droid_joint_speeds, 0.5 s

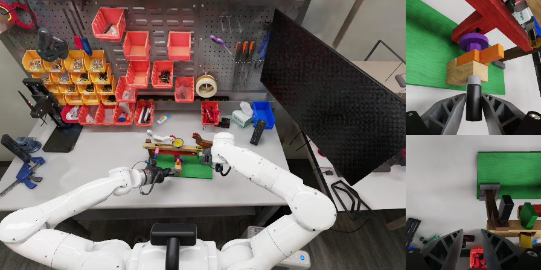R joints 57 -46 -35 -111 1 -28 68, 474 -156 213, 49 -3 -87, 5 100 0, 20. L joints -33 -16 41 -127 -156 13 21, 427 63 87, 47 -63 -62, -2 -71 71, 16. Camera -81 -61 1046, 62 -2 -78, 0 -100 3

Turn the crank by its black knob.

[0.00, 0.00, 0.00, 0.00, 0.00, 0.00, 0.00, 0.74, 0.12, -0.29, -0.03, -0.03, -0.06, -0.32, -0.04, 1.00]
